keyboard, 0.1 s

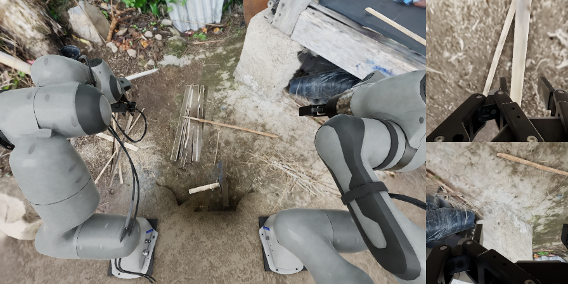R 344 509 362, -1 87 49, -100 1 -3, 88. L -450 858 591, 0 100 0, -100 0 1, 40. Camera 903, 1 90 44, 100 -2 0

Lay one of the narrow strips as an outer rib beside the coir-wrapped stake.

L> f2 x6
